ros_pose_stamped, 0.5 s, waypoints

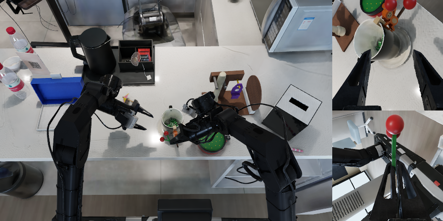R 299 8 148, -20 80 -57, 2 -57 -82, 4. L 375 103 152, -13 -81 -57, -67 49 -55, 49. Camera 2 28 918, 48 1 -88, 1 -100 0
right_pose: {position: {x: 0.2989, y: 0.0085, z: 0.1478}, orientation: {x: -0.883, y: -0.057, z: 0.083, w: 0.459}}
right_gripper: {position: 0.0039}
left_pose: {position: {x: 0.3745, y: 0.1028, z: 0.1520}, orientation: {x: 0.294, y: -0.835, z: 0.408, w: 0.222}}
left_gripper: {position: 0.0485}

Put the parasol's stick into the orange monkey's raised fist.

right_pose: {position: {x: 0.2638, y: -0.0019, z: 0.1260}, orientation: {x: -0.855, y: 0.204, z: 0.201, w: 0.432}}
right_gripper: {position: 0.0013}
left_pose: {position: {x: 0.4632, y: 0.1651, z: 0.0815}, orientation: {x: 0.405, y: -0.870, z: 0.282, w: 0.013}}
left_gripper: {position: 0.0493}
